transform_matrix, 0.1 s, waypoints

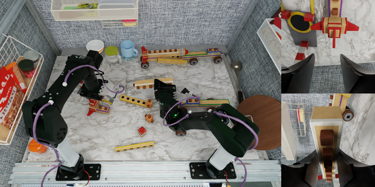R 388 -71 158, 99 -6 -11, -12 -16 -98, 32. L 334 259 155, 6 0 -100, -97 25 -6, 49. Camera -117 3 859, 54 1 -84, -1 -100 -2
right matrix: -0.043 -0.121 0.992 0.388 -0.986 -0.157 -0.062 -0.071 0.163 -0.980 -0.113 0.158; gripper: 0.032
left matrix: -0.248 -0.967 0.065 0.334 -0.969 0.248 0.001 0.259 -0.017 -0.062 -0.998 0.155; gripper: 0.049

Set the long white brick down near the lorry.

right matrix: 0.031 -0.299 0.954 0.393 -0.945 -0.320 -0.070 -0.096 0.326 -0.899 -0.293 0.148; gripper: 0.000
left matrix: -0.256 -0.966 0.027 0.326 -0.967 0.256 0.012 0.261 -0.019 -0.023 -1.000 0.149
